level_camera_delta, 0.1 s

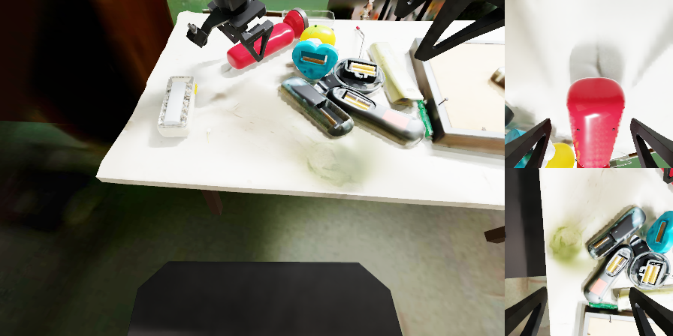R 181 133 261, -27 96 3, 8 0 100, 84. L -13 286 477, 21 96 17, -62 0 78, 83. Base. Camera 326, 0 86 51, 100 0 0

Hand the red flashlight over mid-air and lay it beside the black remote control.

R500500500500500500501 L500505500500500500501 B500500500
